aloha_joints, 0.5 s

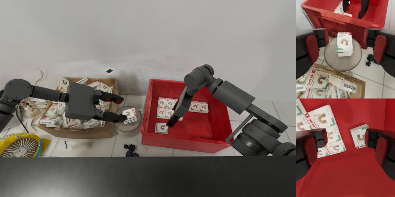R joints 146 -102 39 40 41 -80 -26, 574 -157 111, 4 17 -98, -91 42 3, 106. L joints -104 -66 114 -103 -63 72 50, 549 159 261, 18 -72 -67, -98 -21 -4, 106. Torso joints 45. Base. Camera 138 1 968, 57 0 -82, 0 -100 -1
[-1.807, -1.159, 1.982, -1.792, -1.100, 1.258, 0.869, 1.00, 2.540, -1.772, 0.676, 0.700, 0.708, -1.390, -0.449, 1.00, 0.045, 0.000, 0.000, 0.000]

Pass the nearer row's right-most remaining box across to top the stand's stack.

[-1.807, -1.159, 1.982, -1.792, -1.100, 1.258, 0.869, 1.00, 2.534, -1.776, 0.583, 0.558, 0.690, -1.275, -0.743, 1.00, 0.045, 0.000, 0.000, 0.000]
